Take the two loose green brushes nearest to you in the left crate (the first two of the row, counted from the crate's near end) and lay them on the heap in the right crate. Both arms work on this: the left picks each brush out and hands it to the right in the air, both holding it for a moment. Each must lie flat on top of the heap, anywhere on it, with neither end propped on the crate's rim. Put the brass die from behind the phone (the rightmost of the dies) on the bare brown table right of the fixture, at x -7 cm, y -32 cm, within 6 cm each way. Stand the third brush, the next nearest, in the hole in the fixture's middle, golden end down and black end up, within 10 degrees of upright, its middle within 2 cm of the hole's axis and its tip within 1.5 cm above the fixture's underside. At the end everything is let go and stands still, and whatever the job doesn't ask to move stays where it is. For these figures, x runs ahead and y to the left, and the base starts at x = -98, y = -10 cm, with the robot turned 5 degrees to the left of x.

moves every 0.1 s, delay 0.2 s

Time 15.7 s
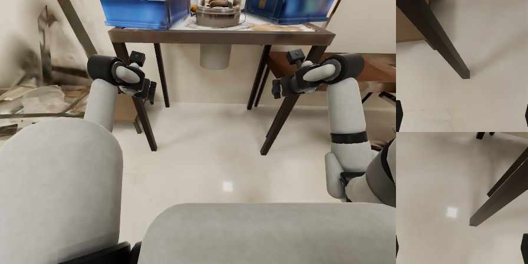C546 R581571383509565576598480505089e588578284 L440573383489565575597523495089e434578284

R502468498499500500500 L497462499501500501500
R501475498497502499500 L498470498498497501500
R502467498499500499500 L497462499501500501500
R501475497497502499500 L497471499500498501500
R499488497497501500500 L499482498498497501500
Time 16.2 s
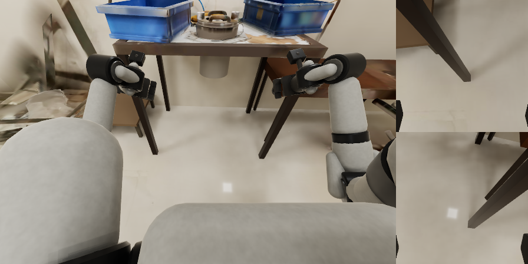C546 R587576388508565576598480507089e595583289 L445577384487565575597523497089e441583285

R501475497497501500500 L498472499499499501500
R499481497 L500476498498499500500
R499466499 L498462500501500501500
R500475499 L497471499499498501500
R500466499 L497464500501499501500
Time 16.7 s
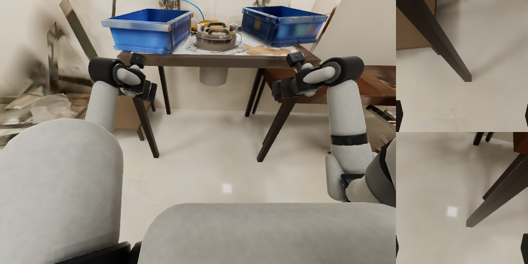C546 R584577384509566575598481505089e590582285 L442578384489566574597522495089e436582284

R501476498 L498471499499498501500
R500467498 L496463500501500501500
R501475498 L497471499499498501500
R502467498 L497462499501500501500
R502476498 L498471499499498501500
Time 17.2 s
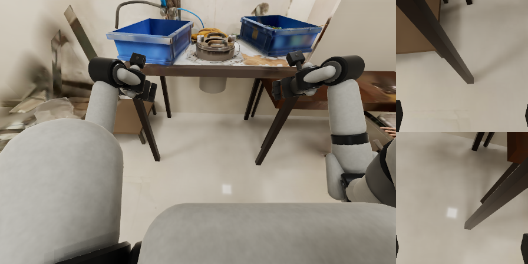C546 R582575383509565575598481505089e589580284 L440576382488566575597523496089e434581283

R502467498 L497463500501500501500
R501476498 L498471499498498501500
R501467498 L498463499500500501500
R501476498 L499471498499498500500
R502467497 L496462500501499501500
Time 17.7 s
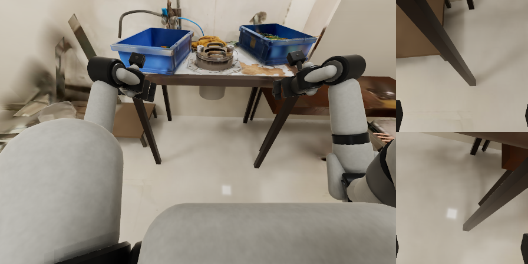C546 R583575381509565575598481505089e589581282 L440576380489566575597523495089e434581281

R502476498 L497471499499497501500
R502467498 L496462500501499501500
R501476498 L497470498498497501500
R501468498499499499500 L497462499501500501500
R501475498498501499500 L498470498498497501500
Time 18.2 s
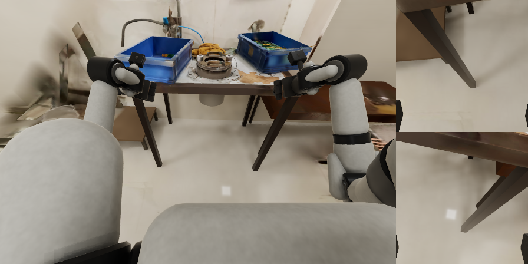C545 R588574384508565575598481507089e596580285 L445575382488565575597522496089e441580282

R501468498499500499500 L496462499501500501500
R501475498498501500500 L498470498498497501500
R501467498499499500500 L497463499500500501500
R500475497498501500500 L499471499498497501500
R502467498499500499500 L496463500501500501500
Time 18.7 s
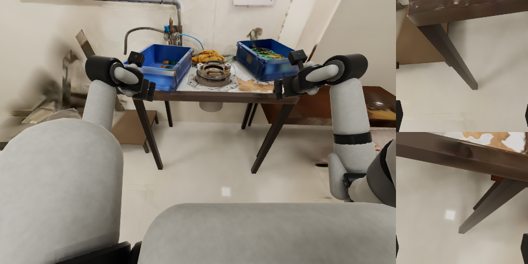C546 R582576382508565575598481506089e589582283 L439578381489565575597522495089e433583282

R501475498498501499500 L497471499500498501500
R500488497497501500500 L500482498497497501500
R501476497 L499472499499499501500
R499481498 L500476498498498500500
R499467499 L497463500501500501500
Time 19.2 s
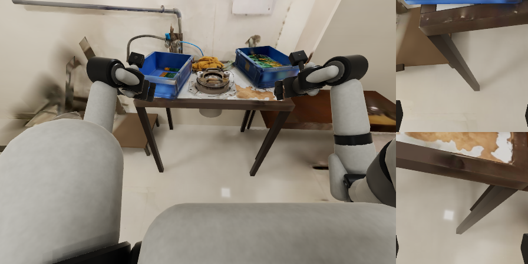C546 R587577381510566575598480505089e593582283 L443578380488566574597523496089e437583281

R500475499 L497471499499498501500
R500487499 L497484499
R500496498 L498492499
R500503498 L497498499
R500505498 L497500499
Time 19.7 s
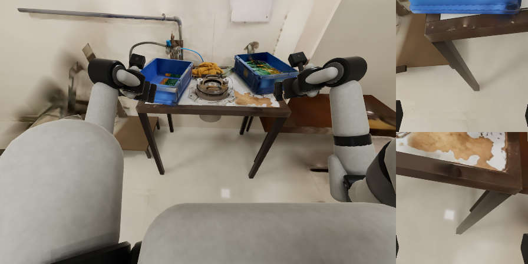C546 R590577379510566575598480504089e595582280 L446578379488566575597523496089e440583279

R500505499 L497500499
R500503499 L498500499
hold
hold
hold
